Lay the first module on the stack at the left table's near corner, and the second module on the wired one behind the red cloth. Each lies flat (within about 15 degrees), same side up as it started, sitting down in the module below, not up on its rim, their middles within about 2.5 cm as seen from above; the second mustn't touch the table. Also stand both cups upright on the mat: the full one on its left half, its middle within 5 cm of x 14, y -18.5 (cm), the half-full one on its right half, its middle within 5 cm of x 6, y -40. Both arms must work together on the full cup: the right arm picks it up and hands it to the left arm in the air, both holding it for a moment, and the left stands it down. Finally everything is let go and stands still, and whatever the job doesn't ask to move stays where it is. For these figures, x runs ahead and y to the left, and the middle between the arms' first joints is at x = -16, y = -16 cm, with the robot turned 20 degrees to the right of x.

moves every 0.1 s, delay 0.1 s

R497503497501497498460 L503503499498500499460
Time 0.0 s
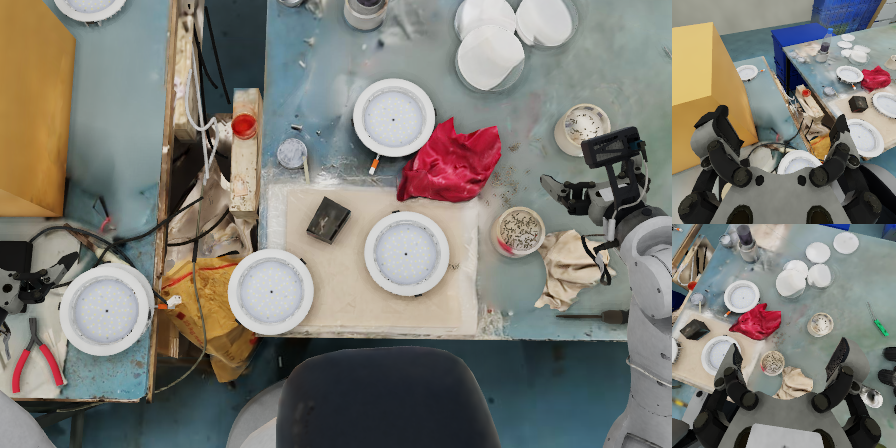C580 R592742316476560576595497532115e613749203 L396733290538528588592498461115e418753181

R494506493503494497460 L506507497496500498460
R489513486505490495460e509494470 L513513494493500497460e495491477
R486518481506487493460e510492462 L518519492490500495460e494488471
R486523478505485491460 L521524490488500496460
R486522479505485492466 L521523491488500495460
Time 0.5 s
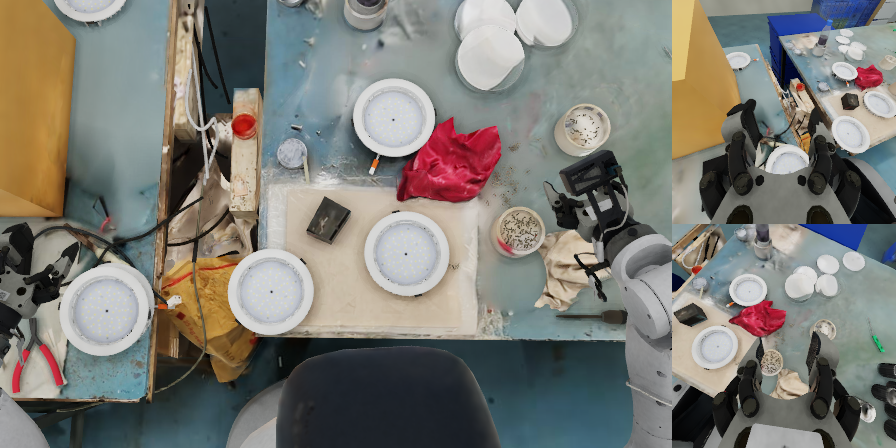C580 R586747311468555577586483548047e614748193 L402740287539537584592487463049e417751175

R485521479505486492481 L521522491488500495475e497490481
R485521479506486492493 L522522490489500494488e494488479
R484520479506485493500 L522522490489501495500
R485521478506485493500 L522522490488501495500
R485520479506485492500 L521521491488500495500
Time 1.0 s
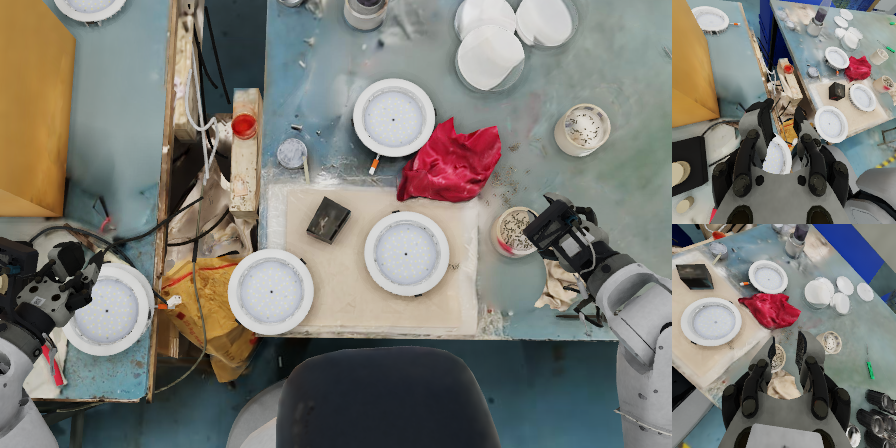C580 R577757300453552572563462568029e611748179 L413752282543550575590469469025e416746167

R485520479505486493500e502489477 L522521491489500495500e492488487
R485519480506486493500e508484478 L521521490489500495500e489486486
R484522477505484491500 L521523488488501495500
R483522477505484492500 L522522490488501494500
R484521479506485492500e514479486 L522521491488500494500
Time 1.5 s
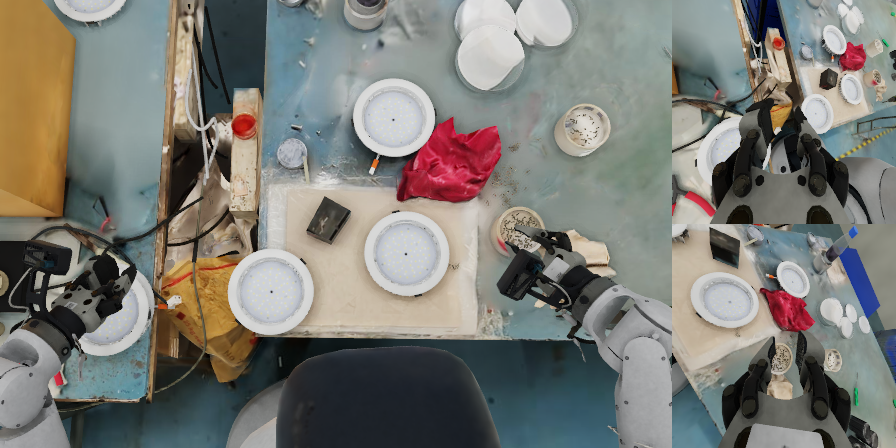C580 R569765291442550564537445575029e612742171 L423762277548560564587455478025e413742163

R485522479506486492500e526468489 L522521490488500494500e488488494
R485524476505484491500 L521521490489501495500e485486494
R484523476504484491500 L521523489488501495500
R485522478505484491500e525469504 L521522490488500494500
R484521479506484492500e525470508 L521522490488500494500
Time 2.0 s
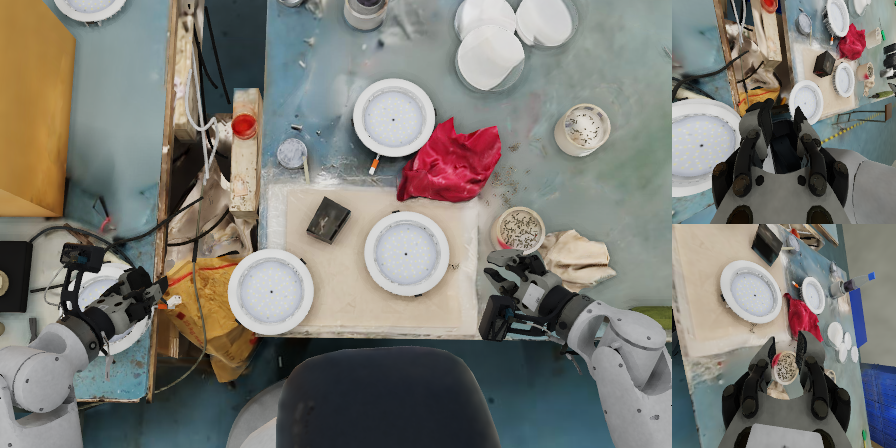C580 R560774282434552554507432573029e621731169 L433772272554567551582443489025e409739162

R485524476505484491500 L521521491489500495500e488492502
R485523478505484491500 L520521491489500495500e485491503
R485522480505484491500 L520523489488500494500
R486522483505484492500 L519524491488500494500
R487520486505486493500 L517521494489500495500
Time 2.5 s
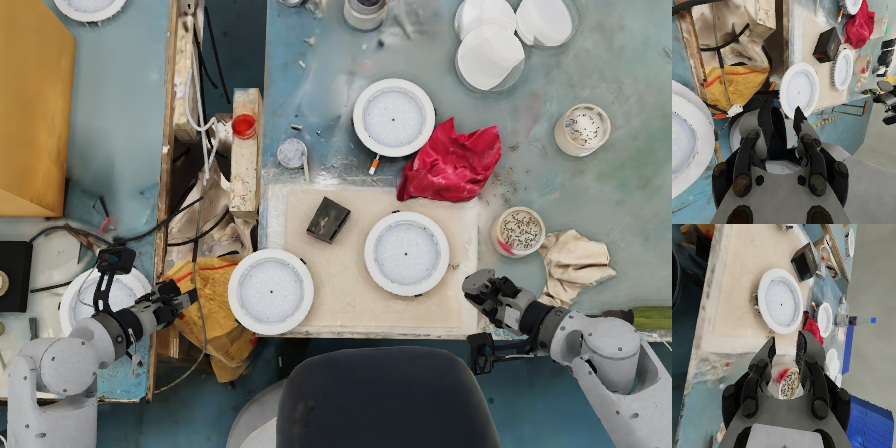C580 R553783273429556542480426565029e628723173 L442782268559570539576435501025e406738164

R492514492504491495500 L511514497493500496500e490497508
R494512496503492496500 L508512498494500497500e488495508
R495512499503492495500 L506514497494500498500
R496511500503493496500 L506512498495501498500
R496508500503494497500 L505510500496500498500
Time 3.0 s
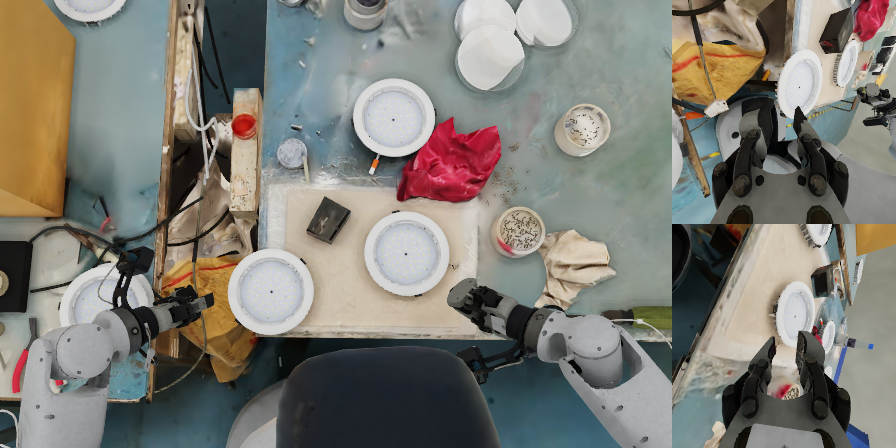C580 R549790270428560535465425556029e631721180 L447788266563571531573432508025e403738168

R498508500502495497500 L504508500496500498500
R499504500502497498500 L503504500e493496504
R500503501501498499500 L501503500e492495503
R499505502501498499500 L501505499498500500500
R499506503502497498500 L502507498497500499500
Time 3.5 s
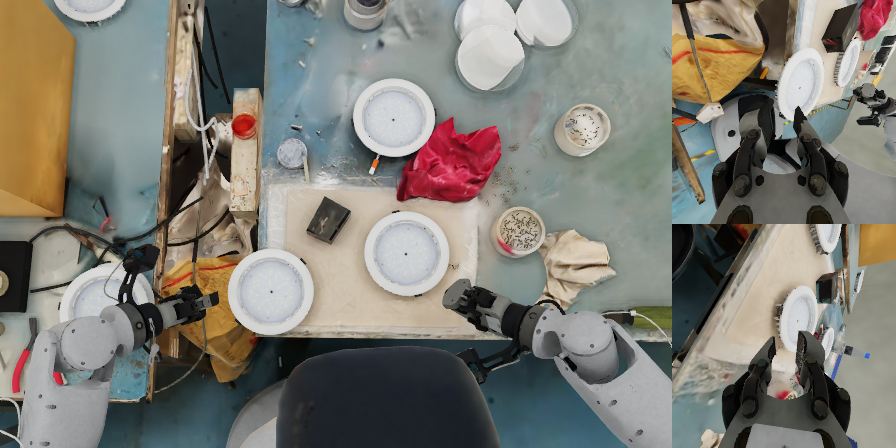C580 R548792270428561533459425552029e632722184 L448791267564571529571431511025e401738171

R499506503502497498500 L502505500
R499504502501497498500 L501504500498500499500
R500502501 L501503500
hold
hold
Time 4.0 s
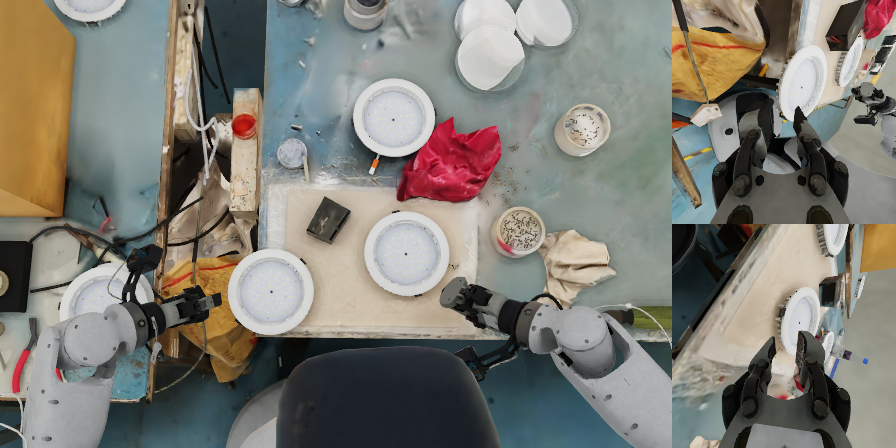C580 R548794271428562531456425549029e632724186 L449792267565571527570430513025e402739172

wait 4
R498503503 L502503500
R496506505 L505505501
R492510511 L511511503
R489512514 L515514504
R491508512 L512511502
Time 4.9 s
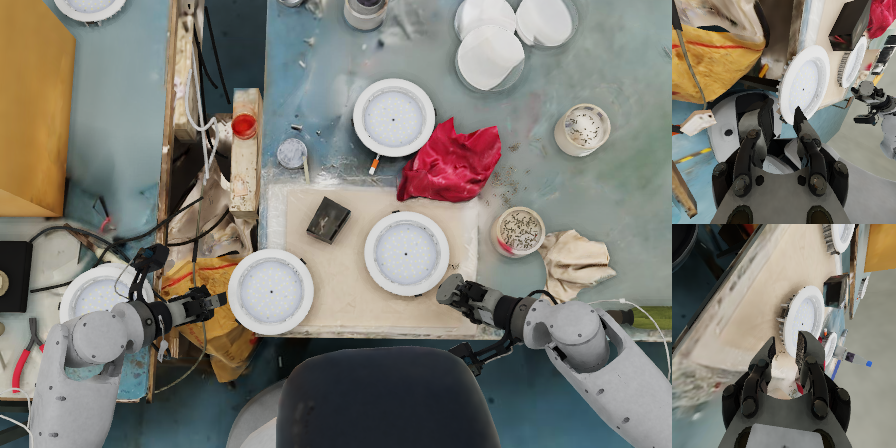C580 R546798274429563530455426549029e630728188 L452796267565571527571430513025e402740173

R492506510 L509508502
R493507508 L508508503
R493506507 L509508502
R494505506 L507507501
R495504505 L505506501
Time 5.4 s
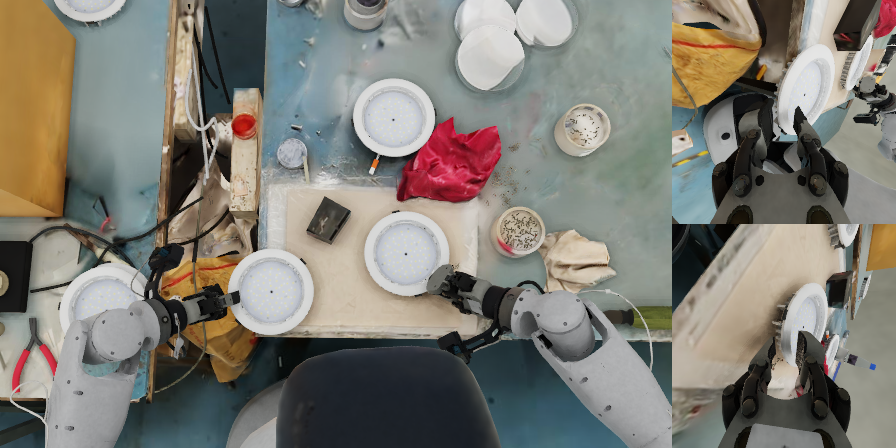C580 R542802278429563531455425549029e626735191 L456800268565571527570430513025e404743174

R496503504 L504504501
R496503504 L504503502
R496503504 L504504502
R496503504 L504504501
R497502503 L504503501
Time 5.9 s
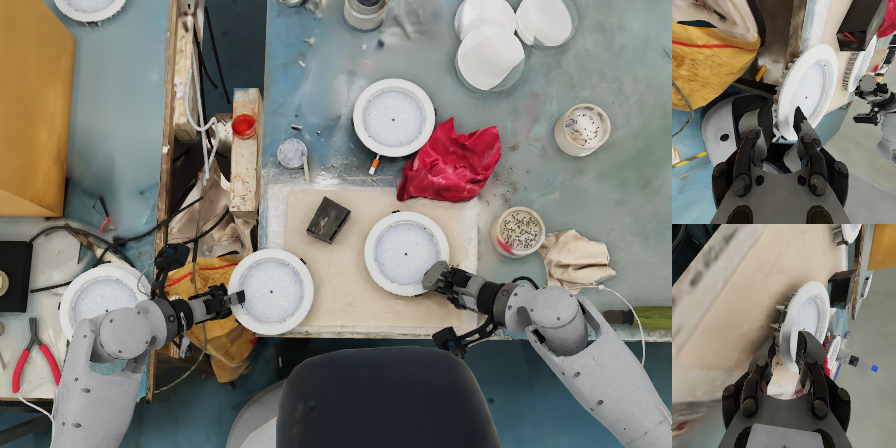C580 R541803280429563531455425549029e625737192 L458802268565571527570430513025e405743175

R498501501 L502502501
hold
hold
hold
hold
R500500500500500501472 L501500500501500500475
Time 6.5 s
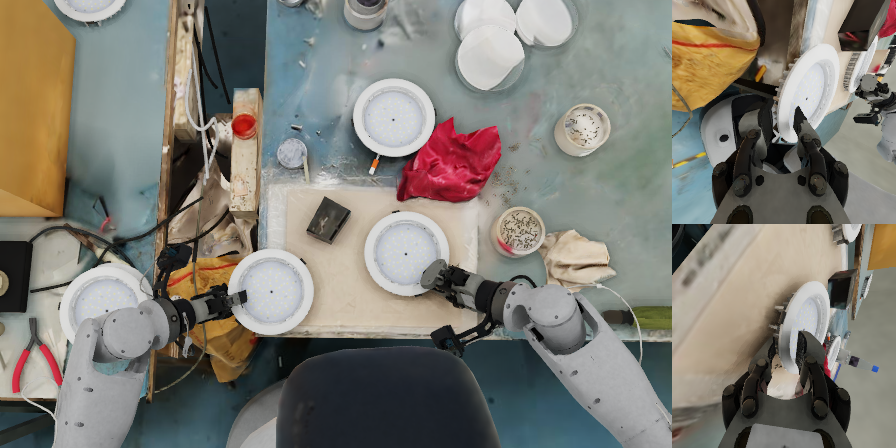C580 R541804280428563531456425549029e624738192 L458803268565571527570430513025e405744175

R500500500500500501472 L500500500500500500475
R500500500500500500484 L500500499500500500487
R500501500500500500493 L500500499500500500495
R500501500500500500493 L500500500500500500495
R500501500500500500493 L500500500500500500495
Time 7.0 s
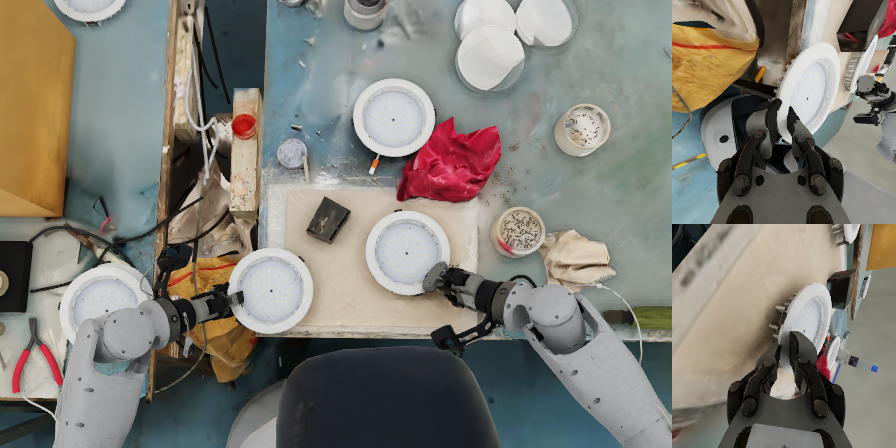C580 R541804280428562531456425549008e624737192 L458802269565571527570430513006e405744175

R500496500 L500494500
R500491500 L500488500
R500480501 L498475501
R499470503501501500493 L497467501
R497468510502505500493 L490466501
R494470515501508501493 L485469499
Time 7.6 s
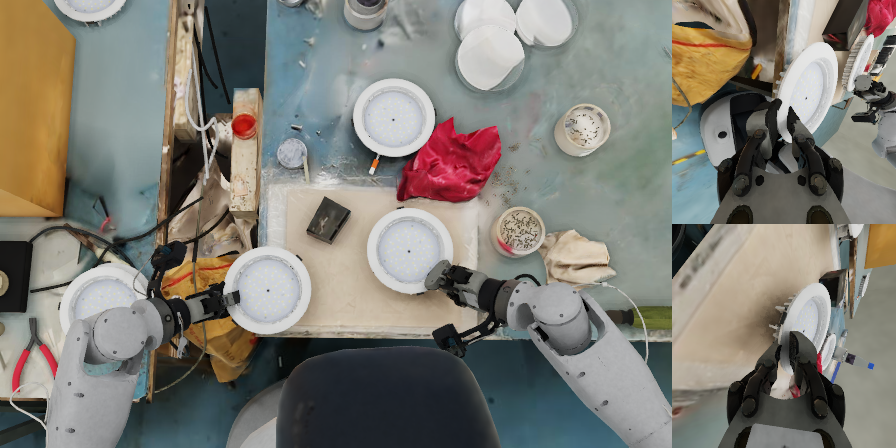C580 R541794282431564534458426552008e624738192 L456790268566571527570430513006e403741173

R491474520501510501493 L478472499
R489476525502512501493 L476473498
R488478528502514502493 L473477499
R487480529502514503493e483520509 L472479498e482479496
R486483531502514503493e482519514 L469483498e480476496
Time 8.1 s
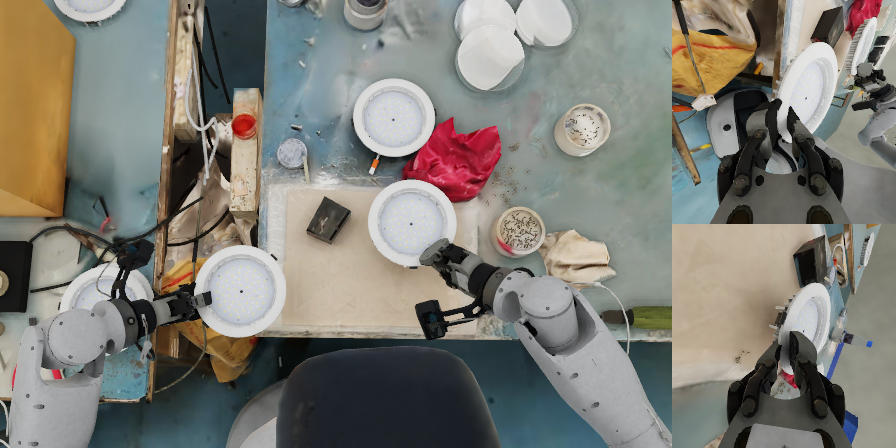C580 R538787293440563548470426560008e617745192 L445779267566570527570429513006e398735171

R487486530502513501493 L466488497
R486488530502513501493 L465491496
R486490531501514502493 L465492497e487480496
R486491531501514503493e474517521 L465494497e485476498
R485491531501514503493e479512525 L464497496
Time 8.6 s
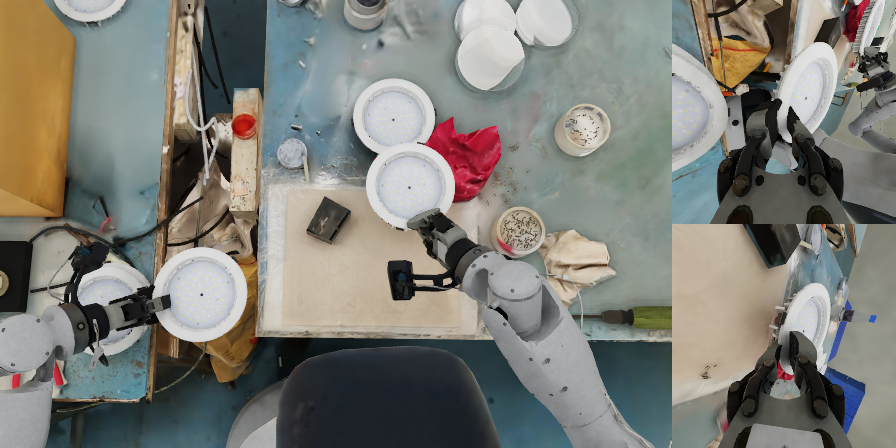C580 R534784308454563562486425565008e603756199 L429775265566570527570430512006e392726170

R488494531501513501493 L465499496
R486494531501513501493 L465499498e489481501
R486494531501514502493 L465499498e486476502
R486494531501514502493e474505527 L464500496
R487495531501514502493e478501530 L464500496
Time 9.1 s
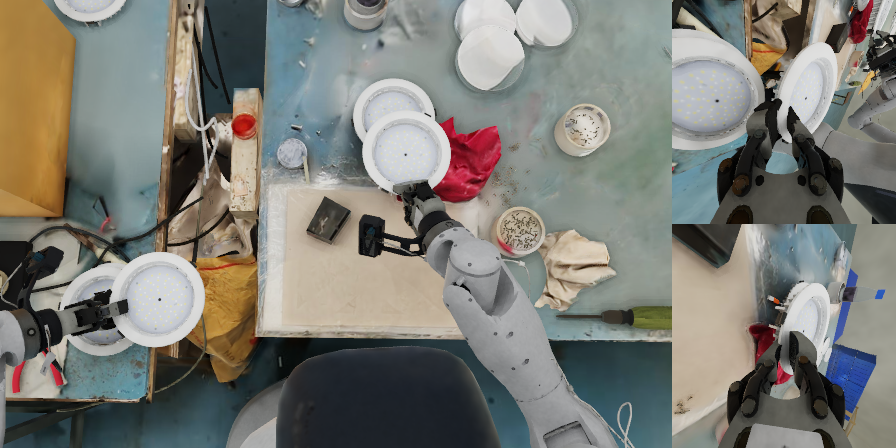C580 R530784323471563572503425567008e588761210 L412775263566571527570430513006e386718170

R488495532502513500493 L465498497e489481506
R487495531501513501493 L465498498e487477507
R487495527501512501493 L468500497
R491494519501508501493 L478500498
R492496516501506501493e487496516 L483498500e492484506
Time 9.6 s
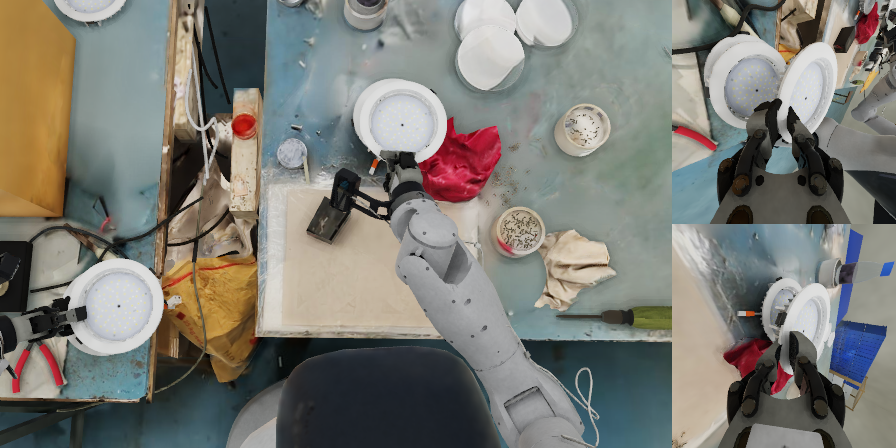C580 R527784335487563577516425564008e576762221 L396775260565571527570430513006e383711173

R495496516501507501493e489496516 L484497501e491480507
R495496514500506501493 L484500498
R495496512500505501493 L487500499
R496496510501504501493 L490498500
R498496507 L494498501e495486505
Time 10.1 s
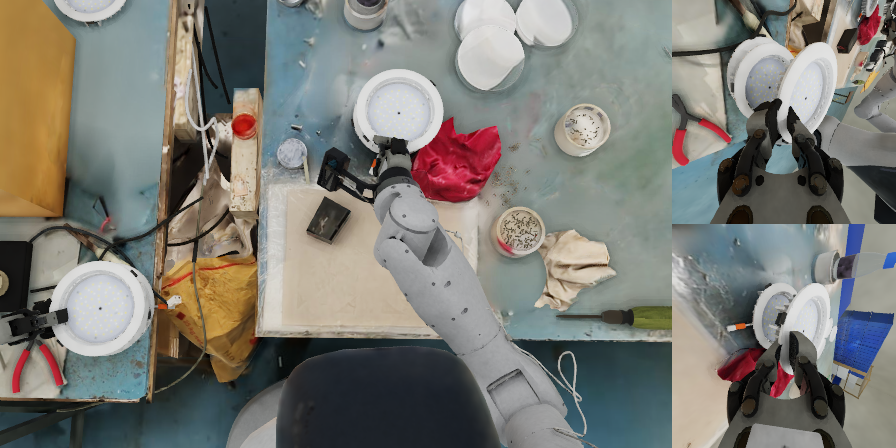C580 R525784341494563578522425562008e570760226 L390775260565571527570430513006e380706175

R499497505501502500493 L495498502e494484506
R499497506501503500493 L494500500
R498496506 L493500500
R498496506501502501493 L494498501
R499496507501503500493 L495499501e497490505
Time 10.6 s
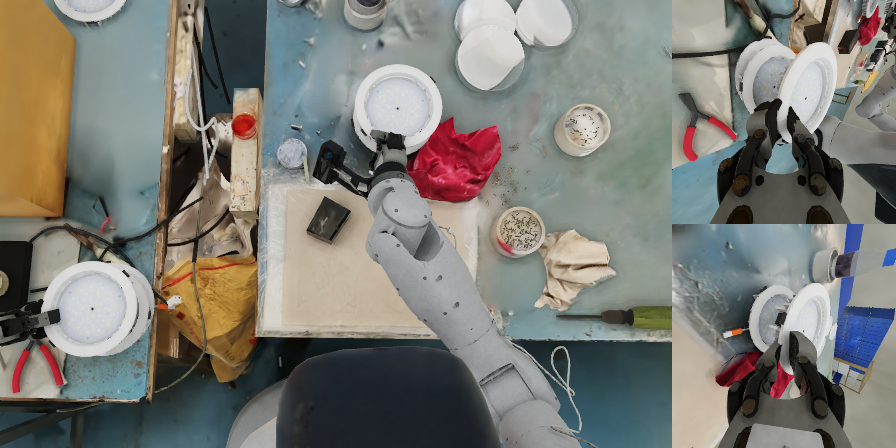C580 R524784343497563578524425561008e568760228 L387775260565571527570430513006e379702177

R500496505 L497499501e497490505
R499496503
R500497502 L500498501
R500497501 L500497503
R500496501 L500498503
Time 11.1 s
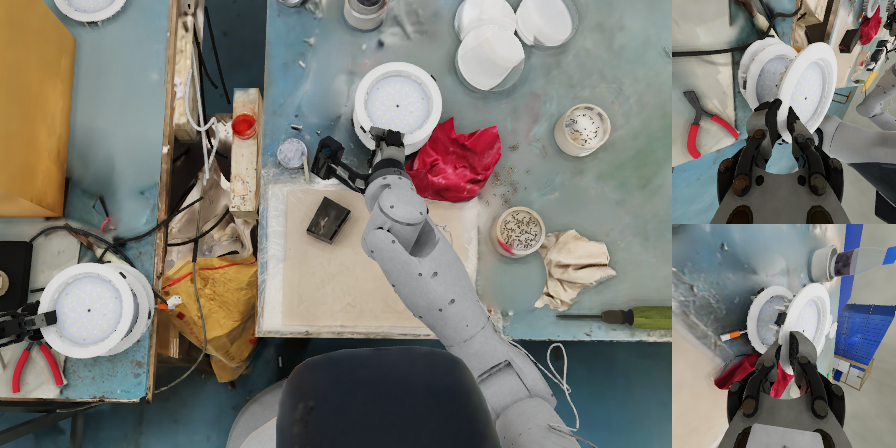C580 R524784344498563578525425561008e567759229 L386775259565571527570430513006e378700178

R500496502 L500499502
R500497501
R500498501
hold
hold
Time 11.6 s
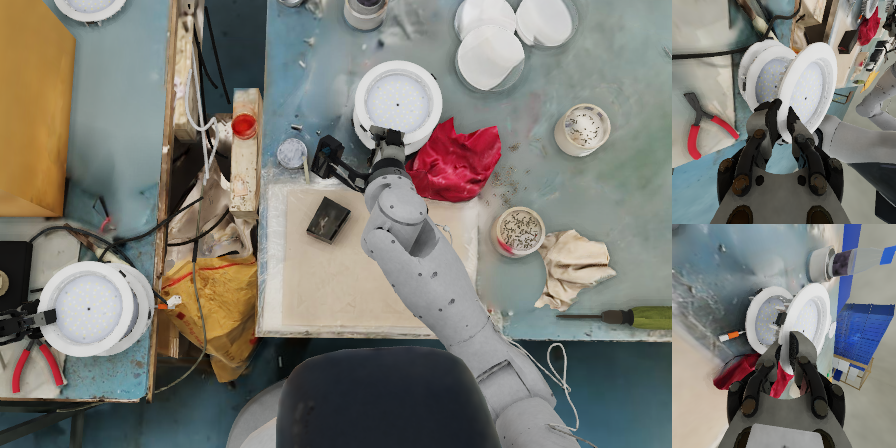C580 R524783344498562578525424560008e566759229 L386774260565571527570430513006e378700178

hold
R500505501 L501505500
R500509501 L502510500501500500495
R500520501498500499493 L504518500502500500495
R501524501498500498493 L504522499502500500495
R500520500 L503518498
R499515500 L501514498
